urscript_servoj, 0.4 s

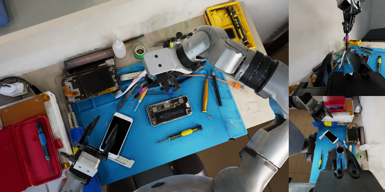R joints -93 -73 74 -4 63 29 62, 268 -65 203, -7 68 -73, 100 4 -6, 15. L joints 21 36 -7 -37 -16 -10 -25, 213 62 166, 67 -74 5, -71 -66 -25, 39. Camera 131 -5 867, 16 -6 -99, -32 -95 0
servoj([-1.6204, -1.2784, 1.2962, -0.0639, 1.0977, 0.4981, 1.0865]) # right
rq_move(208) # right
servoj([0.3653, 0.6326, -0.1219, -0.6534, -0.2843, -0.1742, -0.4384]) # left
rq_move(131) # left

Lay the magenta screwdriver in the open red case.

servoj([-1.5723, -1.2870, 1.2730, -0.0895, 1.1334, 0.4135, 1.0731]) # right
rq_move(255) # right
servoj([0.2927, 0.5884, -0.2066, -0.5960, -0.2200, -0.2264, -0.4552]) # left
rq_move(128) # left
